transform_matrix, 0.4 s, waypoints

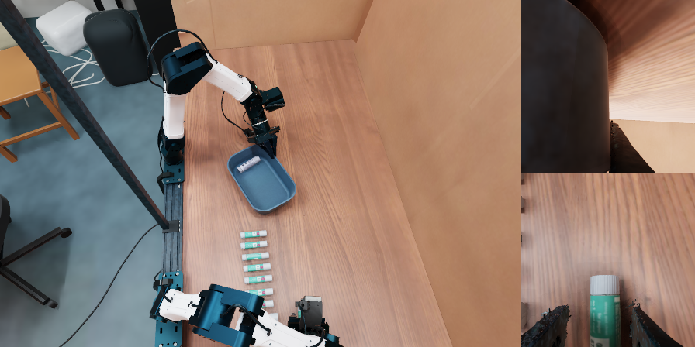R 361 -312 35, 4 58 -81, 99 -13 -5, 39. L 343 207 58, 28 -70 -66, 87 47 -13, 4. Camera 242 -423 1034, 5 50 -87, 99 -10 -1
right matrix: 0.133 0.990 0.039 0.361 0.801 -0.131 0.584 -0.312 0.583 -0.046 -0.811 0.035; gripper: 0.039
left matrix: -0.397 0.874 0.280 0.343 0.538 0.469 -0.700 0.207 -0.743 -0.127 -0.657 0.058; gripper: 0.004

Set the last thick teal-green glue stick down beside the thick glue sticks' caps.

right matrix: 0.484 0.828 0.282 0.360 0.712 -0.560 0.424 -0.313 0.510 -0.004 -0.860 0.080; gripper: 0.040
left matrix: -0.405 0.875 0.265 0.340 0.536 0.462 -0.706 0.207 -0.740 -0.144 -0.656 0.054; gripper: 0.000
